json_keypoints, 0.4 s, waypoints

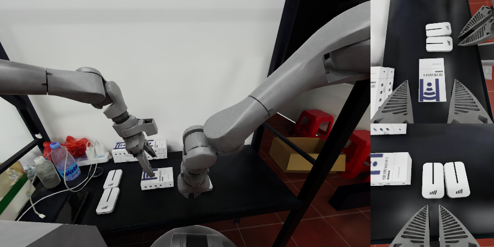R 154 27 37, 33 5 -94, 14 -99 0, 21. L 242 194 106, 10 -31 -95, -99 -16 -5, 104. Base. Camera -241 27 557, 89 4 -46, 5 -100 -1
{"right": {"points": [114.0, 21.4, 149.9, 151.2, 47.1, 36.9, 156.8, 6.8, 36.9]}, "left": {"points": [229.3, 231.0, 219.4, 180.6, 184.1, 102.6, 302.5, 203.6, 109.3]}, "base": [0.0, 0.0, 0.000]}

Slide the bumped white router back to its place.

{"right": {"points": [103.7, 19.5, 203.6, 141.8, 45.4, 90.9, 147.2, 5.5, 90.8]}, "left": {"points": [229.3, 231.2, 219.3, 180.4, 184.0, 102.5, 302.7, 203.6, 109.3]}}
